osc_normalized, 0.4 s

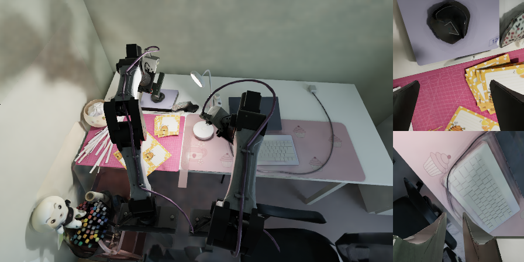R 238 -165 208, 43 17 -89, 81 -50 30, 19. L 506 210 149, 54 -11 -83, -24 -97 -2, 84. Camera -163 -49 856, 55 4 -83, 8 -100 1

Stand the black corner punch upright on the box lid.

[0.000, 0.000, 0.000, 0.000, 0.000, 0.000, 0.54, -0.015, 0.002, 0.013, 0.000, 0.000, 0.000, -0.96]
